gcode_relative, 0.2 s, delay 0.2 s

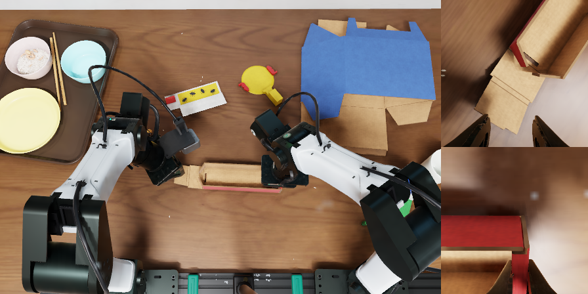R 241 -87 32, -2 -2 -100, -5 -100 2, 9. L 258 157 73, 0 -43 -90, -83 -50 24, 29. Camera 18 52 908, 33 1 -94, 0 -100 -1

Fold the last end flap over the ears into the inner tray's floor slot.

T1 G91 G1 X0.0 Y0.0 Z0.0 A0.0 B0.0 C0.0 S0.0
T2 G91 G1 X0.4 Y8.6 Z-3.0 A2.1 B5.7 C12.5 S28.8
